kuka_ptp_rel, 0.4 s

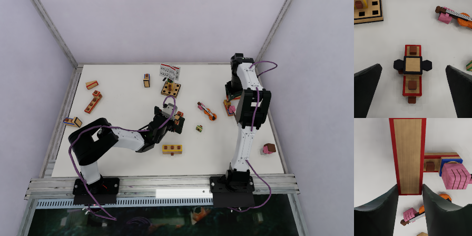R joints -5 131 116 -72 14 75, 447 -352 77, 4 -25 -97, -99 -16 1, 31. L joints -57 107 44 47 -26 -8, 315 -51 88, 84 -48 -25, -49 -87 1, 87. Camera -154 -36 928, 48 -3 -88, -2 -100 2

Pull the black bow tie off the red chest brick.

R: PTP_REL {A1 -0.01, A2 -0.21, A3 -0.82, A4 0.62, A5 0.00, A6 -0.01}
R: GRIP(0.0)
L: PTP_REL {A1 0.58, A2 3.59, A3 1.04, A4 2.55, A5 0.56, A6 0.18}
L: GRIP(87.2)
